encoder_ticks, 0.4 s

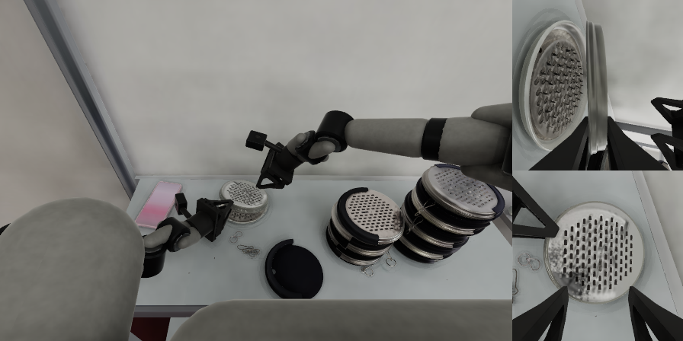R joints -59 26 -74 -83 41 29 -27, 525 32 126, 14 55 -82, 97 -25 0, 50. L joints 7 57 -30 -113 120 4 -10, 483 122 64, 77 -58 -27, 21 -17 96, 14. Torso joints 710. Base. Camera 65 63 618, 71 -2 -71, -1 -100 2
1375,2348,1202,1105,2520,2379,1741,50,2122,2700,1704,762,3414,2099,1939,14,710,0,0,2048

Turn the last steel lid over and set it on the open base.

1375,2348,1202,1105,2520,2379,1741,50,2153,2704,1747,751,3404,2117,1946,40,710,0,0,2048
